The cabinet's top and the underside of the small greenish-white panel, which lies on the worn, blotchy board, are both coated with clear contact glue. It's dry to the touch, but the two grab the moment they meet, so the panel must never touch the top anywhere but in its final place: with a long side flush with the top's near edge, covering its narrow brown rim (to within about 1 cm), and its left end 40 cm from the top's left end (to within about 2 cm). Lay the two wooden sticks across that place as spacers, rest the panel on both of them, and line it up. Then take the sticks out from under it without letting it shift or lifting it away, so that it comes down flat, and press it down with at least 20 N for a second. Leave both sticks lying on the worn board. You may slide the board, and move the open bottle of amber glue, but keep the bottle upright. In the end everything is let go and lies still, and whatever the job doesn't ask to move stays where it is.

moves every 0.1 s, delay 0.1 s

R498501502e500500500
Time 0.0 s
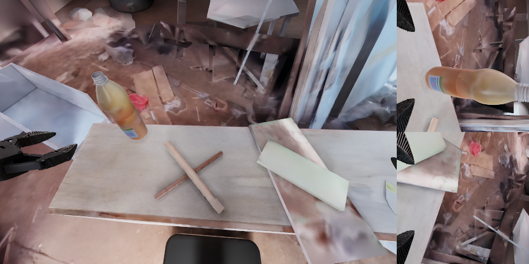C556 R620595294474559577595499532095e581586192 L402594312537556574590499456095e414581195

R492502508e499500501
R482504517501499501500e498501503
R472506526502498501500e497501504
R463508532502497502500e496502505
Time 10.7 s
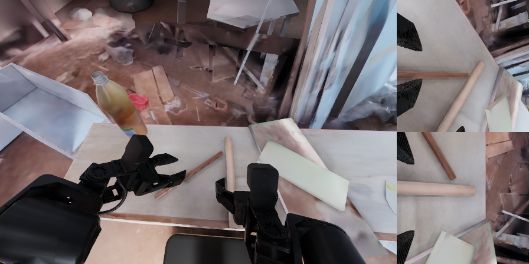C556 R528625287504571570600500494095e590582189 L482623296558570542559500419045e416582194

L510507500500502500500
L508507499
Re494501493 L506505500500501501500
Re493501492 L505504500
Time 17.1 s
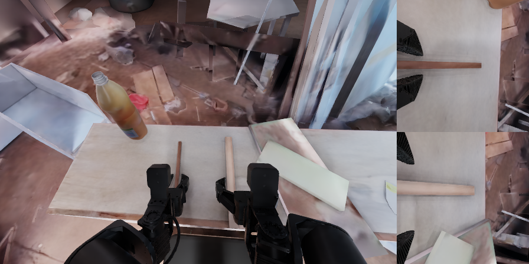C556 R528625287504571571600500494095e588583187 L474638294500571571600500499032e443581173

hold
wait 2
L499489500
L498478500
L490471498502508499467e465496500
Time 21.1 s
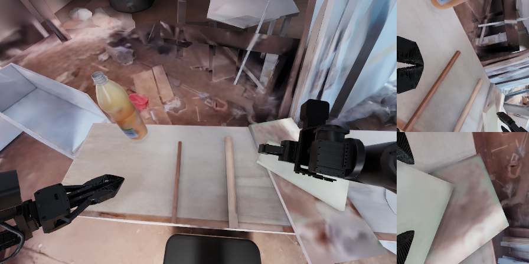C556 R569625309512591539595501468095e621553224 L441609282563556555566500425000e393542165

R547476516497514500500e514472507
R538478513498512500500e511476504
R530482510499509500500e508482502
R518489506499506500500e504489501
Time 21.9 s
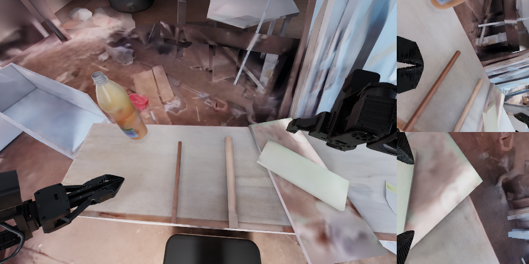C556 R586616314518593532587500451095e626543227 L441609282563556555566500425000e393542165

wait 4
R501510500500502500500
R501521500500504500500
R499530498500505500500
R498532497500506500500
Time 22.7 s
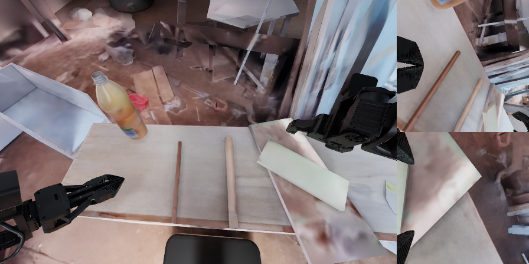C556 R587622315521592532584500446095e625545227 L441609282563556555566500425000e393542165

R497532497499506501500
R497532498499504501500
R497531497e494508504
R496531495e495507503
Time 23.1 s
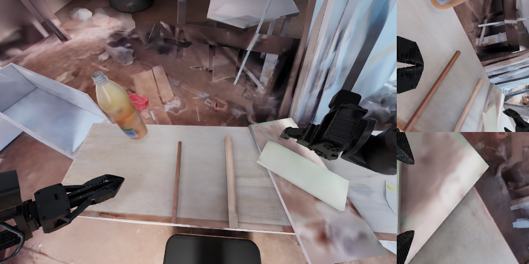C556 R587634314522593530580500440095e622550227 L441609282563556555566500425000e393542165

R489518491500494500500
R480506486500488500500
R476502481499483500500
R477503480499482500500
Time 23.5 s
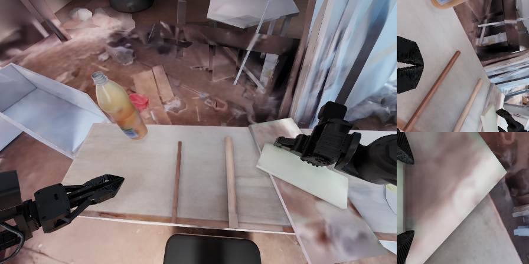C556 R581638310518592534588500452095e622550227 L441609282563556555566500425000e393542165

R479503479499481500500
R480503478499481500500
R482502476499481500500
R483501476500481500500
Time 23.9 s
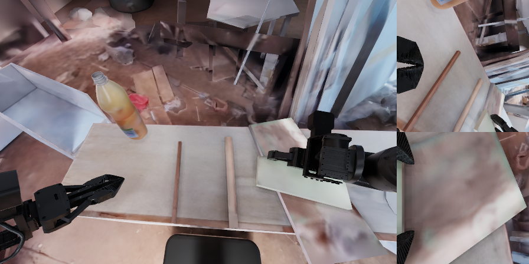C556 R573639303509592537597500477095e625547224 L441609282563556555566500425000e393542165

R485502475499481500500
R486503473499481500500
R492502471499485500500
R497502469499490500500
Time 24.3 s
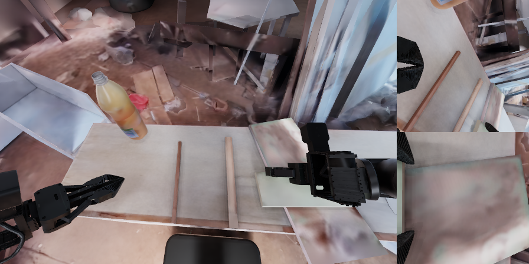C556 R568638294499592539600500502095e628543220 L441609282563556555566500425000e393542165

R502504466499495500500
R504504465
R505505463
R505505463
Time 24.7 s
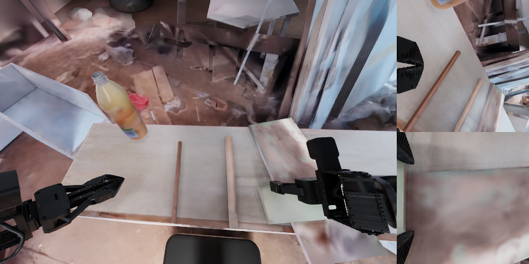C556 R569639283498592540600500505095e631537214 L441609282563556555566500425000e393542165

R505505463
R505504463
R505504464
R505504463
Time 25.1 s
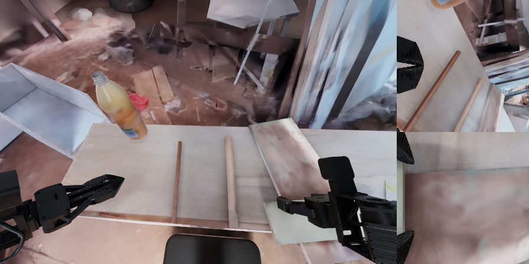C556 R572639271498592540600500506095e633532208 L441609282563556555566500425000e393542165

R505504464
R504504467
R503503475
R502502479
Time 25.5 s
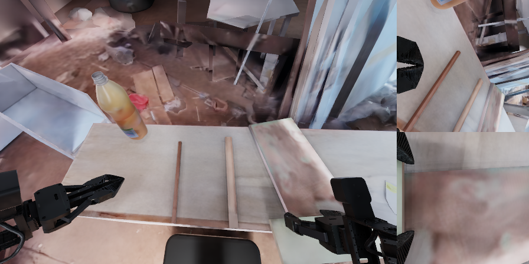C556 R574639261498592539600500506095e635526204 L441609282563556555566500425000e393542165

R501502481
R501503482
R500503485
R500502490
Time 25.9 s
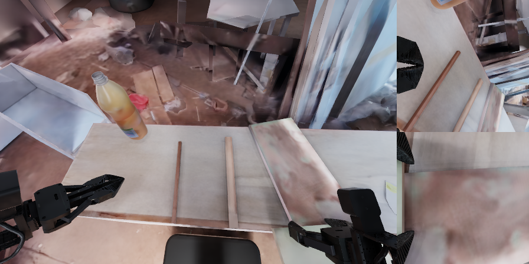C556 R574640257498592539600499506095e635524203 L441609282563556555566500425000e393542165

R499501493
R498501495
R498501499
R498501501
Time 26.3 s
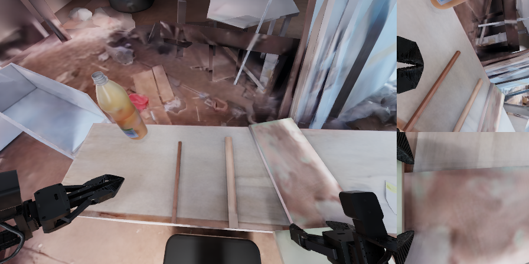C556 R575640256498592538600500506095e635524203 L441609282563556555566500425000e393542165

R498501503
R498501504
R498500506
R498499506
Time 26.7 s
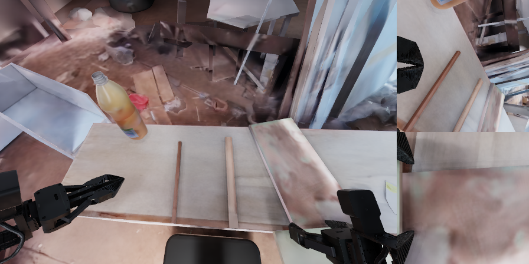C556 R574640257498593537600500506095e635525203 L441609282563556555566500425000e393542165

R498499504
R498500502
hold
hold
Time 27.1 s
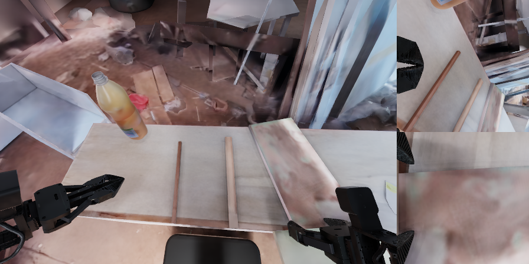C556 R574640258498593538600500506095e635523203 L441609282563556555566500425000e393542165

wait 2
R500488500500500503500
R500476500501501505500
R504468499503503508500
R505466495503504512500
R512478485502505513460
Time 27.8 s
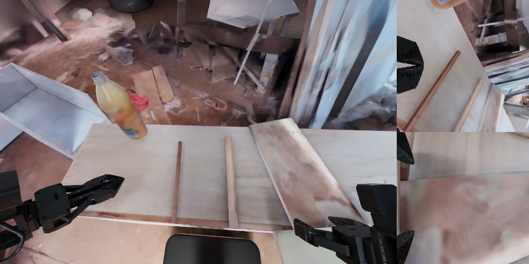C556 R573629258486590541599514504095e635512200 L441609282563556555566500425000e393542165

R516490479503506514460
R518497474502506515460
R519499473501506515475
R518499475502505515490
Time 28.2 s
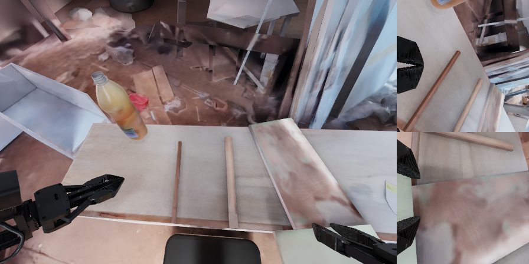C556 R577624251469582548593537498053e634498195 L441609282563556555566500425000e393542165

R517499475502505515500
R517499475502506515500
R516499476502506515500
R515499476502506516500
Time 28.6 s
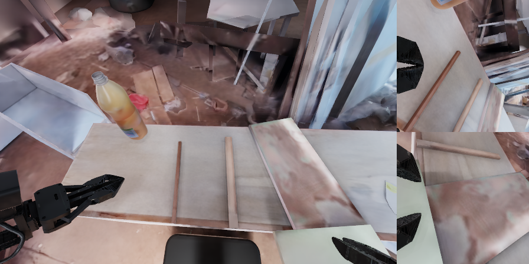C556 R582622243454570555581558494050e633497193 L441609282563556555566500425000e393542165

R514498477503505516500
R513498477503505516500
R513498478502505516500
R512498478502505516500
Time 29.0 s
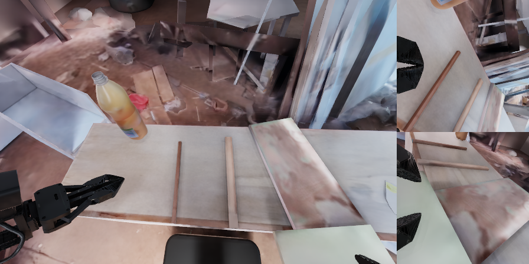C556 R587620235443554562564576493050e634502193 L441609282563556555566500425000e393542165

R512498479503505516500
R512499479503505516500
R511499480503505516500
R509501481503505517500
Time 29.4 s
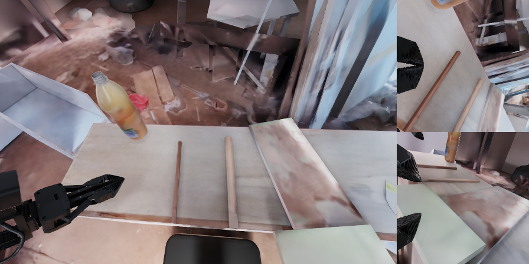C556 R593618228438536570544590493050e635512193 L441609282563556555566500425000e393542165

R508504483503505517500
R505511486503504517500
R503516487503504517500
R499521493503504514500
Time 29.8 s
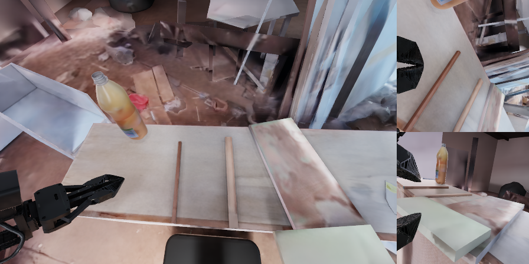C556 R596620223437515576520598497050e634527195 L441609282563556555566500425000e393542165

R495524497502503510500
R494521499501501508500
R496516500501501507500
R498510500501501504500
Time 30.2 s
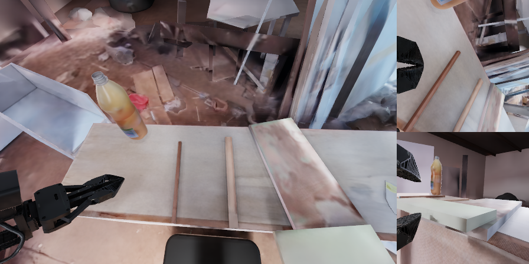C556 R596628223438506578508600499050e630542196 L441609282563556555566500425000e393542165

R497508500500501503500
R499507500500501503500
R499507500501501503500
R498506499e495509492
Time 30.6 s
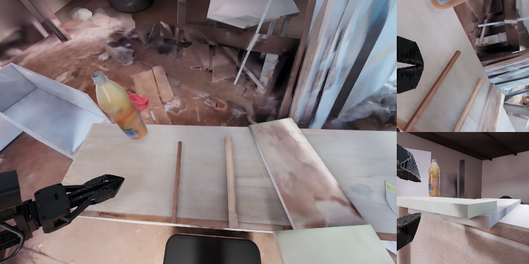C556 R595631224439503579504600500050e628547196 L441609282563556555566500425000e393542165

R498506499500500502500e496506491
R500505498500501502500
R499505498500501502500
R499504499
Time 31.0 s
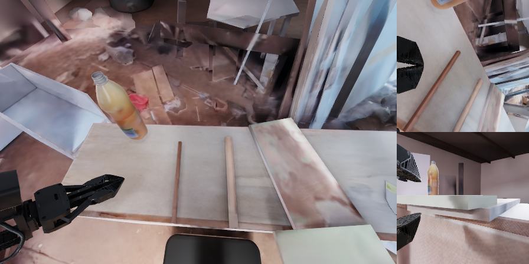C556 R595633224439501580501600500050e626550194 L441609282563556555566500425000e393542165

R500502499
hold
hold
hold
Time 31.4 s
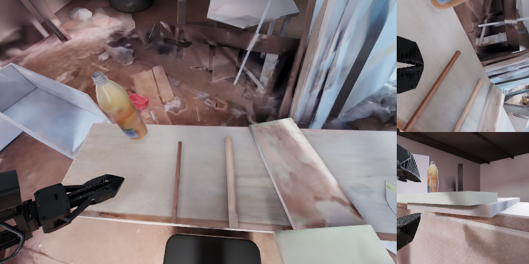C556 R595634224440500580501600500050e626551194 L441609282563556555566500425000e393542165

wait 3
R496500505500500501490
R492500510500500501490
R489500514500500500492
R490499515
R491499514
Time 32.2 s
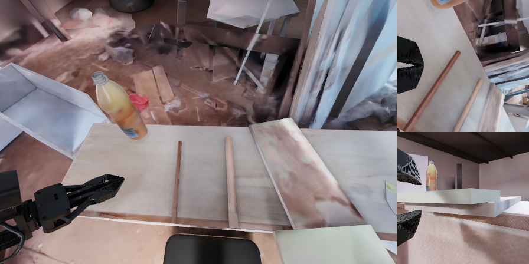C556 R591634228440501580500600499041e626550195 L441609282563556555566500425000e393542165

R492499513
R495499508501499500460
R499499504501499500460e500499495
R500500502501500500470e500499495
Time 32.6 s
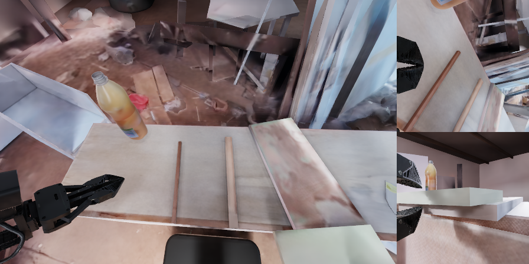C556 R589634231439500579500600500018e626550196 L441609282563556555566500425000e393542165

R502500499500501499484
R501500499500500500483
R500500499500500500483
hold
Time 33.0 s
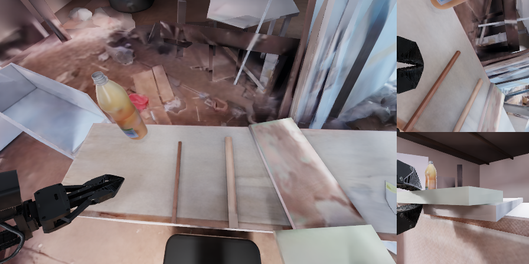C556 R589634231440500580500600500018e627549195 L441609282563556555566500425000e393542165

hold
R500492500
R500484500
R501480500
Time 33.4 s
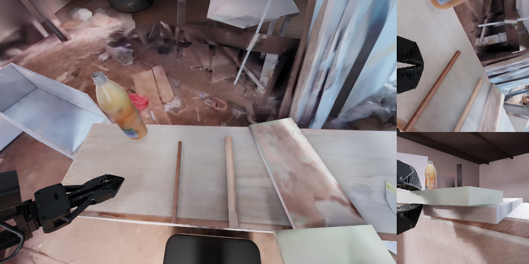C556 R589631231440500580500600500018e628547195 L441609282563556555566500425000e393542165

R501480500
R500488500
R500495500
R499498500
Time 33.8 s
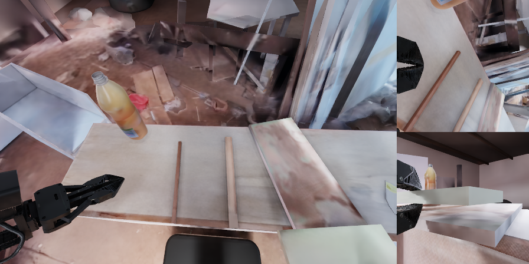C556 R589627231440500580500600500018e630542195 L441609282563556555566500425000e393542165

R499498500
hold
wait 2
R490498501
R479498502
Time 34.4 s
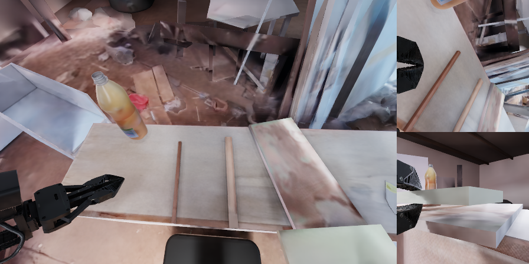C556 R588626231440500580501600500018e630542195 L441609282563556555566500425000e393542165

R472498502500501500490
R471498502499502501490
R469498501
R469498501500501501490
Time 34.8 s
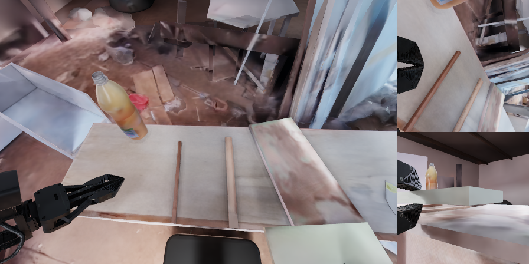C556 R577626233441500581501600500018e630543194 L441609282563556555566500425000e393542165

R469498502500502501490
R469498502
R468498502
R469499503500501500490
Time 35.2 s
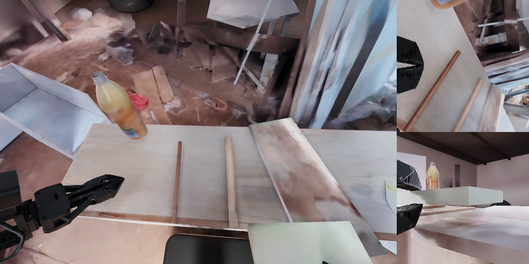C556 R564625234443500582501600500018e628546193 L441609282563556555566500425000e393542165

R469499504500502501490
R468499504
R468499504499501501490
R469499505500502501490e491513493
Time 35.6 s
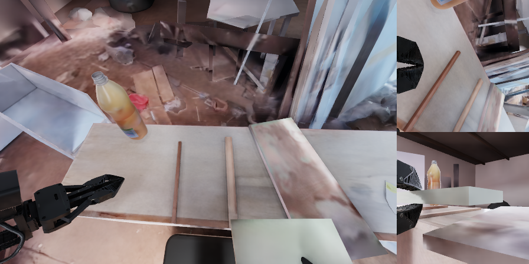C556 R554625236444501583501600500018e625551193 L441609282563556555566500425000e393542165

R469499505e490515492
R469500505
R469500506499501501490
R469500508500502501490
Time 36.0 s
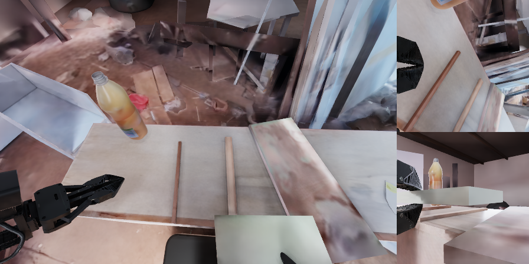C556 R542626238446501584501600500018e622556191 L441609282563556555566500425000e393542165

R469500508
R468500508
R469500508500501501490
R469499509
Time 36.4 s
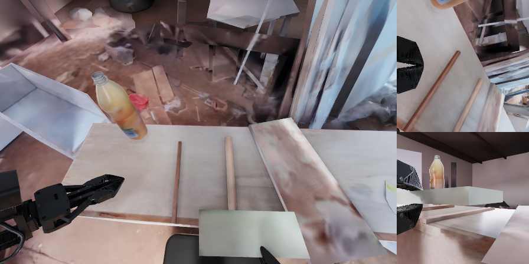C556 R531626242447501585501600500018e616563191 L441609282563556555566500425000e393542165

R468499509500501501490
R469500509501502501490
R469500509
R468500508
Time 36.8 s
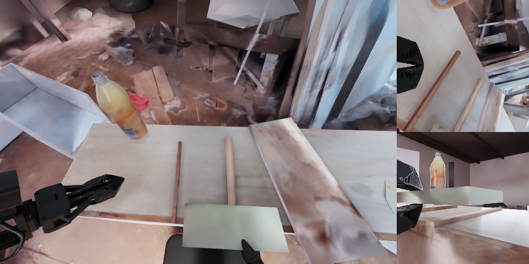C556 R519627245449501586501600500018e609570191 L441609282563556555566500425000e394542165

R469500509500501501490 L506502493500499500500
R469500509 L512504485500497500500
R468499509 L517505478499496499500
R468499509501501501490 L518505476499496499500
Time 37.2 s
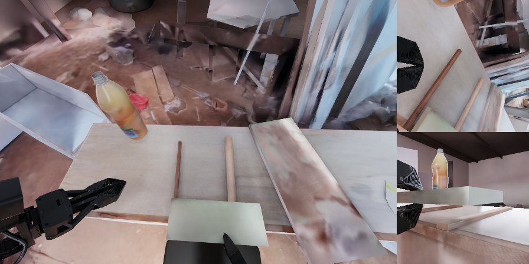C556 R508628248450501587501600499018e601577192 L444610277560556557568501427000e397540161

R471504509e474515497 L518505476499496499500
R473508507 L519506475499496499500
R485515504 L519506475500496500500
R493518501 L519506475500496499500
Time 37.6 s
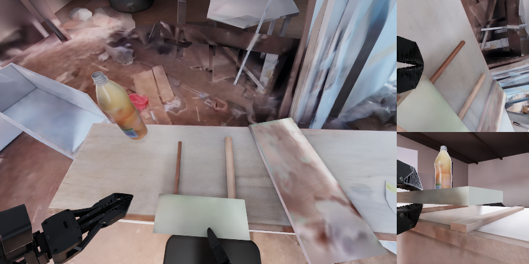C556 R499631251451500587500600500018e593581192 L450612268557556560572502431000e403536153

R498514501 L519506475499496499500
R498507501 L518506476499496499500
R499503500 L519505476499496499500
R499502500 L519506476499496499500
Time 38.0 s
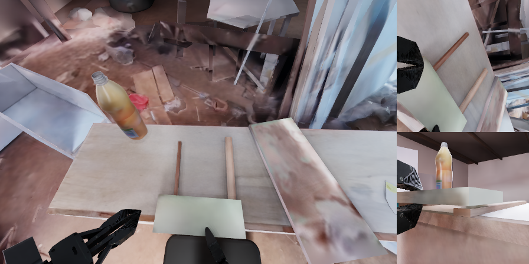C556 R499635251451499587500600501018e590582191 L457614259553556563576501435000e410530147

R499502500499501500531 L519505476499496499500
R499502500499501500531 L518506476499496499500
R503502494499501500527 L518509477499496499500
R507502489499500500511 L519512478499496499500
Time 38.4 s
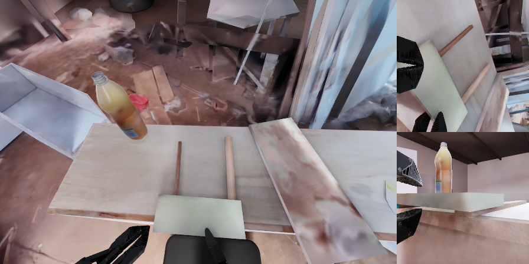C556 R498634251451499587500600501045e590582190 L464617250550556566579501439000e415526143

R511502481 L518516482499496499500e500500500
R513501477 L517518486499496499500e495506503
R509502482 L512512491
R510502490499500499460 L510511495500498499500
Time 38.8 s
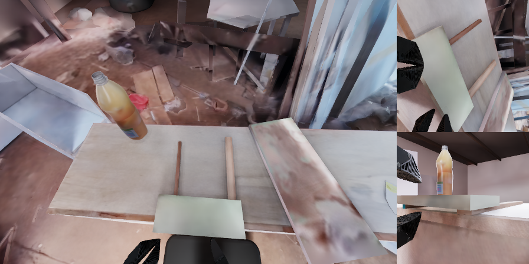C556 R503635244451500587500600500047e593581188 L470623244548556568582500442000e416526143

R511501495500501500460 L508512498
R512502496500501500463 L508513498e497512504
R509503497499500499481 L506509500500499500500e493509505
R509503498499500499495 L506507499
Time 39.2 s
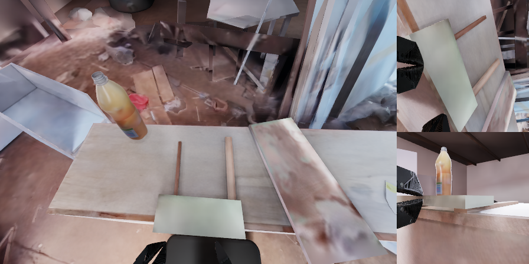C556 R506635243451499587500600501000e595579186 L472627244546556569583501444000e416530143

R507502497 L505507499500499499500
R506501497 L504506499
R506501498 L503505500
R506502498 L503504500
